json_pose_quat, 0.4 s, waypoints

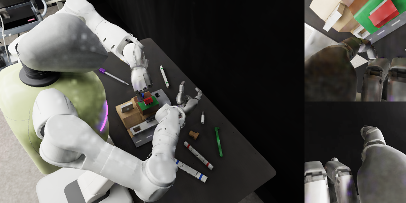R 569 -87 220, 52 85 5, -71 40 57, 71, tips -50 -52 204, -48 -135 202, -20 -74 103, 1 -77 96, 20 -84 87. L 349 -1 181, 7 -8 -99, -3 -100 8, 0, tips -37 89 190, -37 95 190, -20 74 102, 0 76 96, 18 82 86. Camera 68 -598 1023, 30 52 -80, 86 -50 0
{"right": {"position": [0.569, -0.087, 0.220], "rotation": [0.498, -0.140, 0.674, 0.527], "gripper": 0.071, "thumb": [-0.050, -0.052, 0.204], "index": [-0.048, -0.135, 0.202], "middle": [-0.020, -0.074, 0.103], "ring": [0.001, -0.077, 0.096], "little": [0.020, -0.084, 0.087]}, "left": {"position": [0.349, -0.001, 0.181], "rotation": [0.038, 0.999, -0.014, 0.036], "gripper": 0.000, "thumb": [-0.037, 0.089, 0.190], "index": [-0.037, 0.095, 0.190], "middle": [-0.020, 0.074, 0.102], "ring": [0.000, 0.076, 0.096], "little": [0.018, 0.082, 0.086]}}

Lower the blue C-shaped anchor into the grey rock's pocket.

{"right": {"position": [0.569, -0.024, 0.169], "rotation": [0.429, -0.340, 0.709, 0.446], "gripper": 0.072}}
